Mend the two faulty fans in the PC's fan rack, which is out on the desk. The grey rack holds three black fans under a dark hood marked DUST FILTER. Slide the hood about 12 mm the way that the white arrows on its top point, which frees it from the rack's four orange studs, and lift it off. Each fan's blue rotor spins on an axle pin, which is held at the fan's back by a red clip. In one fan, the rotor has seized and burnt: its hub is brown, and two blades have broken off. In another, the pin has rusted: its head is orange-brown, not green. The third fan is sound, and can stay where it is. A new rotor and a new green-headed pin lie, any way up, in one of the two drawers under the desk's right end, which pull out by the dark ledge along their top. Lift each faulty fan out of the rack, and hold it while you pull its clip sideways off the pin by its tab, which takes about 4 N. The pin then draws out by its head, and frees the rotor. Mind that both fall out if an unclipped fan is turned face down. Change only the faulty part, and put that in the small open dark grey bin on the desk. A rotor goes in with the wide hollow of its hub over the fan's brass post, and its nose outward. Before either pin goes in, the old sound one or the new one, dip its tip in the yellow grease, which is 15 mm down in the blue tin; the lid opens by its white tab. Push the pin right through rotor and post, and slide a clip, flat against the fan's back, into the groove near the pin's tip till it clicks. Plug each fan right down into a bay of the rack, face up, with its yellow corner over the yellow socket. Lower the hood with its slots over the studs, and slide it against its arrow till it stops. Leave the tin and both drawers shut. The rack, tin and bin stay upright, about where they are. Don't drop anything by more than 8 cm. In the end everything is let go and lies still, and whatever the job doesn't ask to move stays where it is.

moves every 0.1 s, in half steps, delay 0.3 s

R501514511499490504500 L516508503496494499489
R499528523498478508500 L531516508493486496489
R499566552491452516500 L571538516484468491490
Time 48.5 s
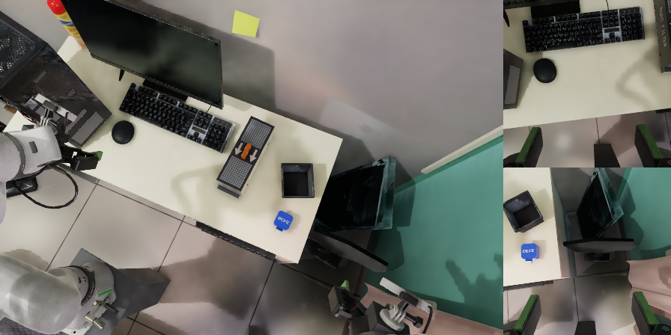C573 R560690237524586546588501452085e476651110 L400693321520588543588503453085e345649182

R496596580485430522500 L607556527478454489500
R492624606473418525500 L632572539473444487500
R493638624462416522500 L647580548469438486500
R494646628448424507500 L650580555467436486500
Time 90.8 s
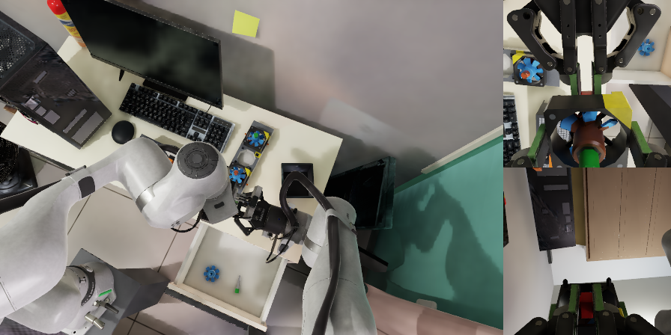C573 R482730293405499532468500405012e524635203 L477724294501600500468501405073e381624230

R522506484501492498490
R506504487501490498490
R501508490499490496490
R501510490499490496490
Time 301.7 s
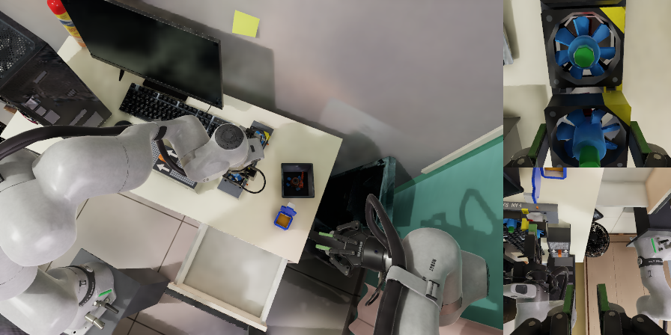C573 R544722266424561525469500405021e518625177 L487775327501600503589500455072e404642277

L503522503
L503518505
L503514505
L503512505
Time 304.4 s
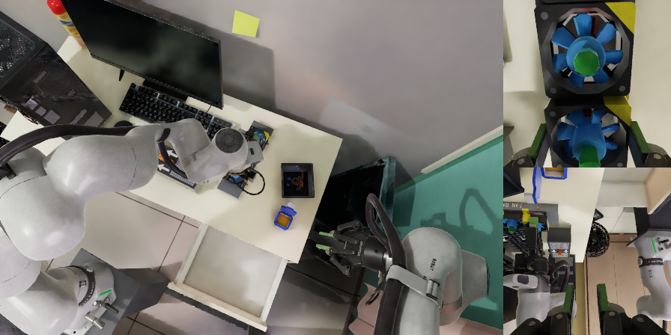C573 R544722266424561525469500405021e519625177 L487781328501600503589500455072e406645279

L500508500
hold
hold
hold
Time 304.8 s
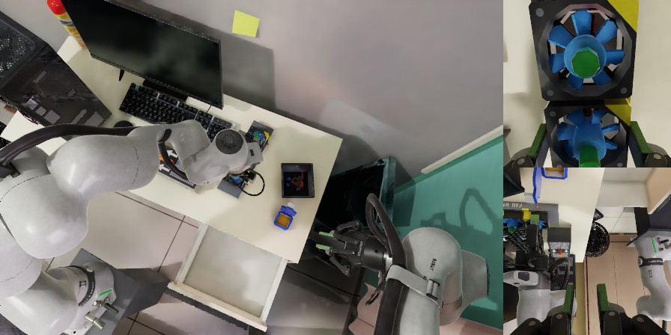C573 R544722266424561525469500405021e519625177 L487783327501600502589500455072e406646279

R496512513497502491478 L502500501502500501514
R494524527493502483478 L502500501502500501513
R485554562483506461479 L500500500500500500513
R477580589474510444492 L500500500500500500509
R467602605465512431500 L500480500
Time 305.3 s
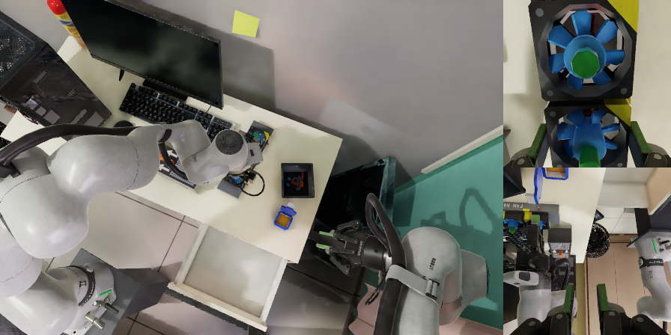C573 R545723268426562525469501405007e518626178 L487783327501600503589501455076e406646279

R466610611461512423500 L500460500
R471608608463512424500 L500412500
R479604607466512427500 L497366497
R492590600472512435500 L458342495497500501490
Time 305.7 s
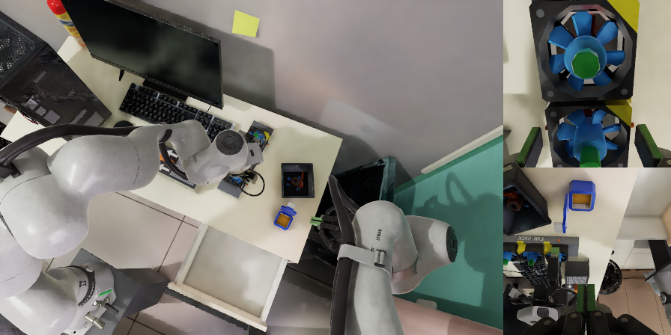C573 R541736284450585519463499407000e516626183 L487783328501600503589501455085e405645278

R500580596476512442500 L419336498496502501490
R507568580483510455500 L363376502493502502490
R511558566488508463500 L322420501492504504500
R515542545493506475500 L300454497492504504500
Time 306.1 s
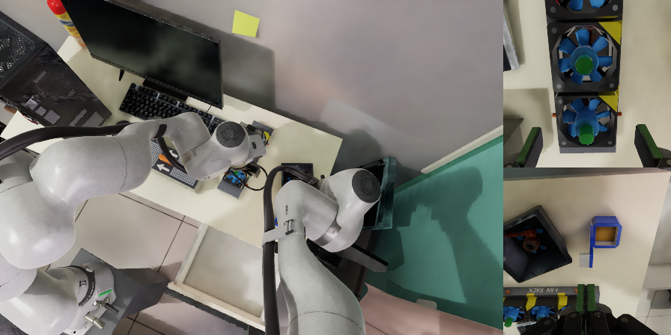C573 R536751298483598505459498409000e515630194 L488765331502600505590500456075e400639273

R519526527497504482500 L297470494492504504500
R521510515500504487500 L306472492493504502500
R520496508500502487500 L316468493494504500500
R517490505501502490500 L337472491
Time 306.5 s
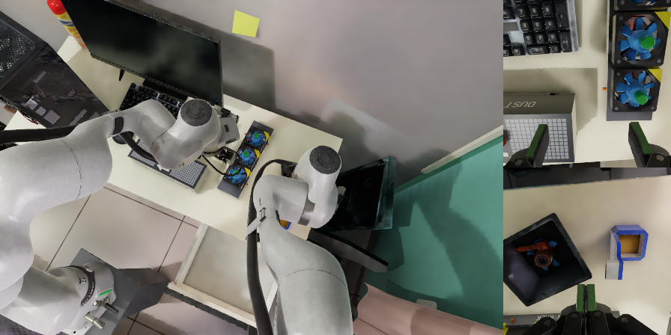C573 R534760305495600500456497410000e516634204 L463756336500600503590501456075e389631263

R515490505501502490500 L355476489
R513490504501502490500 L390494483
R512492502501502490500 L419512479
R510492503500502492500 L453522477
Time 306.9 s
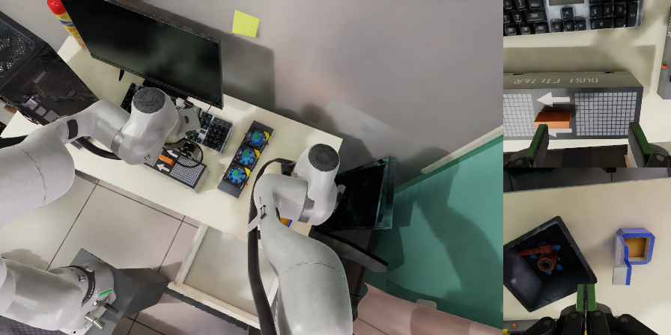C573 R535761306496600500456498410000e516636206 L438753340499600502590501456075e382627256

R504494501 L475524478
R503494499 L488514479
R503496497 L493506483
R501496496 L496502486
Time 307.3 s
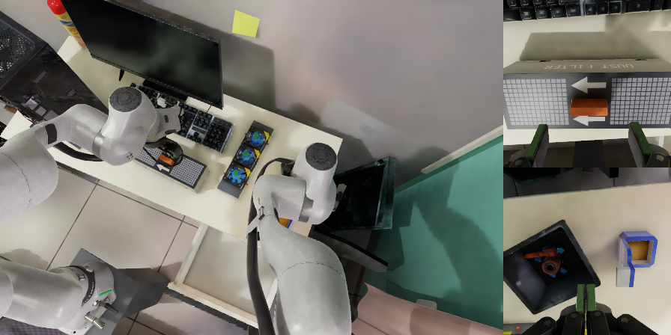C573 R537761307499600500455499411000e516636206 L429755340498600501590502456075e380626253

R501496496 L496500486
R499496497 L496500486
R499496497 L495500488
R499496497 L495498490
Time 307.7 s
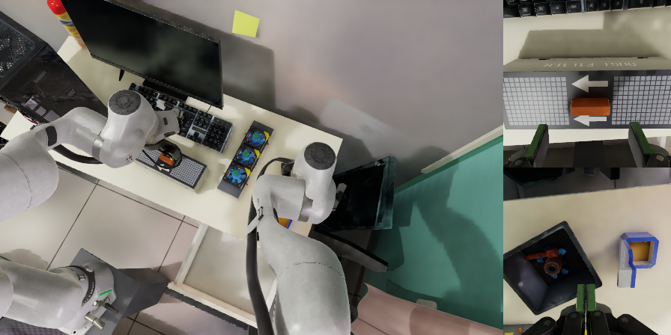C573 R537760307500600500455500411000e516636206 L428756339499600501590502456075e380626253

R499498496 L495496494
R499500496 L497492495
R499500496 L499492496
R499502496 L501494496
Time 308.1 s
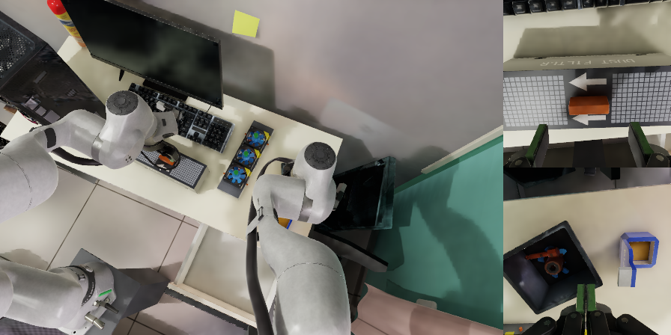C573 R537760307500600500455500411000e516635206 L428757338500600500589500455075e380625252

R499502496 L501498496
R497502495
R499502496
hold
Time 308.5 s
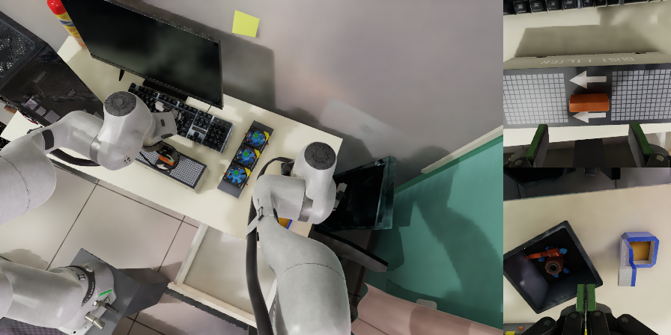C573 R537760307500600500455500411000e516635206 L428756338500600500589500455075e379625251

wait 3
R499514497 L501516503
R498530493500498500500 L501530503
R497546489 L501550503
R495558488502496501500 L503566505
R491548481 L505572506
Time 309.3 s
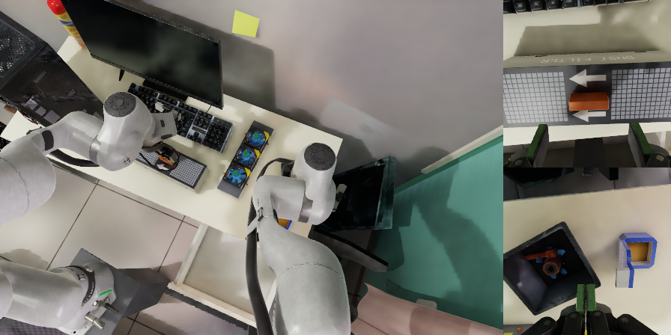C573 R537761306500600499455499411000e516635206 L427757337500600500589500454075e380625252

R487536475 L504574508
R484520472 L503560511
R479506466 L500548513
R476498461 L500530513
